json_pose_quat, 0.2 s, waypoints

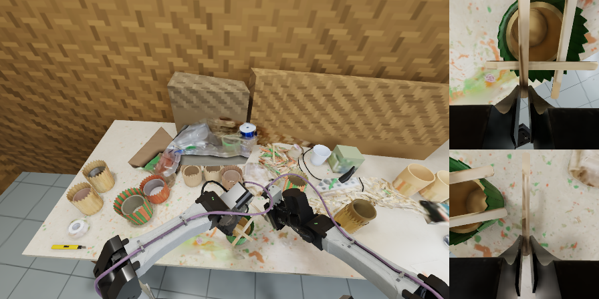R 300 -101 125, 53 50 -68, 67 -74 -2, 9. L 240 54 152, 31 -23 -92, -60 -80 0, 10. Camera -43 65 870, 68 1 -73, 4 -100 2
{"right": {"position": [0.300, -0.101, 0.125], "rotation": [0.151, -0.856, -0.328, -0.369], "gripper": 0.009}, "left": {"position": [0.240, 0.054, 0.152], "rotation": [0.061, 0.931, -0.308, 0.184], "gripper": 0.010}}

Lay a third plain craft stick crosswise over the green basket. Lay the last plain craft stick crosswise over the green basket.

{"right": {"position": [0.300, -0.102, 0.125], "rotation": [0.150, -0.856, -0.328, -0.370], "gripper": 0.000}, "left": {"position": [0.239, 0.055, 0.150], "rotation": [0.060, 0.930, -0.312, 0.182], "gripper": 0.033}}
